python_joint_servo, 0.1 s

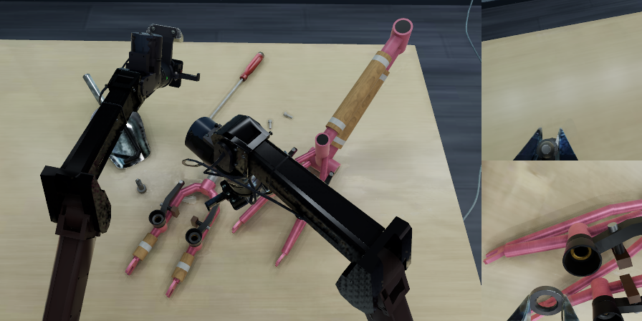R joints 45 124 124 -88 18 18, 333 -36 133, 20 -19 -96, 44 -86 26, 23. L joints -13 152 147 -32 0 2, 681 154 104, 76 -18 -63, -23 -97 0, 12. Camera -11 -6 849, 50 0 -86, 0 -100 0
right.servo_j([0.791, 2.165, 2.160, -1.532, 0.309, 0.313])
right.gripper.move(0.023)
left.servo_j([-0.231, 2.649, 2.573, -0.564, 0.008, 0.031])
left.gripper.move(0.012)

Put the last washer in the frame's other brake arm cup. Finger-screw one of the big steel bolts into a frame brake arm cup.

right.servo_j([0.759, 2.175, 2.212, -1.561, 0.369, 0.467])
right.gripper.move(0.009)
left.servo_j([-0.229, 2.646, 2.582, -0.560, 0.013, 0.039])
left.gripper.move(0.000)
